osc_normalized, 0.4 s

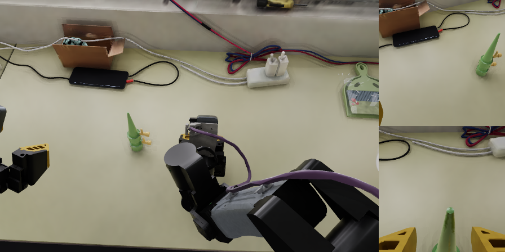R 371 9 69, 93 0 -37, 0 -100 1, 38. L 259 317 215, 82 -31 -47, -34 -94 1, 93. Camera 1 7 699, 53 4 -84, 8 -100 0

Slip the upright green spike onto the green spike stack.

[-0.004, -0.004, 0.006, 0.000, 0.000, 0.000, 0.19, 0.000, 0.000, 0.000, 0.000, 0.000, 0.000, -1.00]
